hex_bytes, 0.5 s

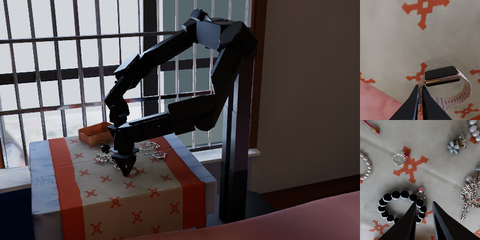R -268 746 1731, 0 100 0, -65 0 -76, 22. L -208 745 1437, 0 100 0, 42 0 91, 5. Base. Camera 795, 0 34 94, 100 0 0

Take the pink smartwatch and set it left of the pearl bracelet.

7ED80480F8047F4809C287FE7E48CA80A8037F9FFF800800800
